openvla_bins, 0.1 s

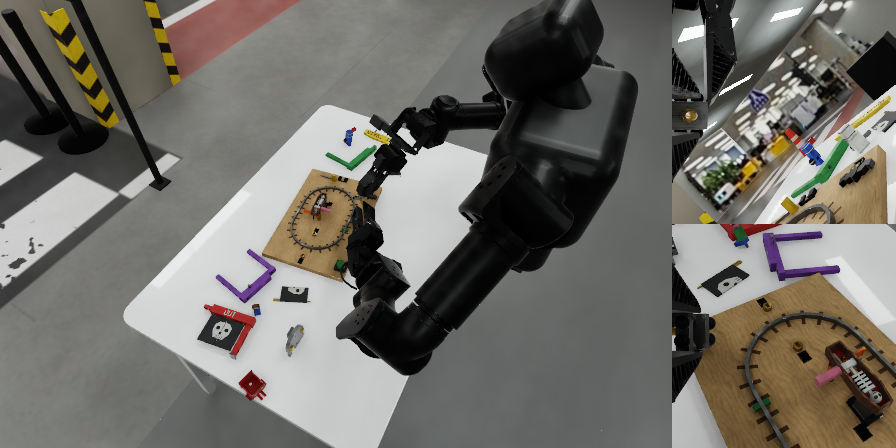R 78 -92 1204, -58 71 40, 60 4 80, 26. L 77 -51 1192, -2 -72 69, -70 50 50, 22. Camera 1082, 0 -63 -78

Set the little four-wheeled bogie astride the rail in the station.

128 128 128 128 128 128 0 128 127 130 128 128 128 59
